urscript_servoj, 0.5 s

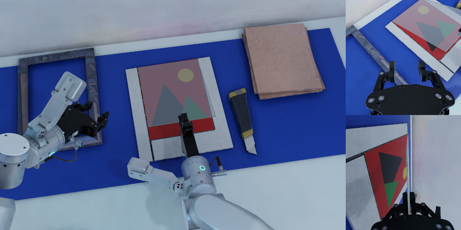R joints 28 8 -60 -83 -62 51 18, 558 15 71, 94 9 -33, 33 3 94, 4. L joints -29 43 23 -93 -32 44 -29, 564 208 133, 65 -50 -58, -61 -79 0, 39. Camera 88 77 1013, 46 -4 -89, -8 -100 0
servoj([0.4857, 0.1474, -1.0513, -1.4459, -1.0878, 0.8909, 0.3194]) # right
rq_move(240) # right
servoj([-0.5037, 0.7455, 0.4053, -1.6230, -0.5535, 0.7763, -0.5010]) # left
rq_move(112) # left

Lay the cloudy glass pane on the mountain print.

servoj([0.4851, 0.1342, -1.0309, -1.4254, -1.1006, 0.8694, 0.4245]) # right
rq_move(223) # right
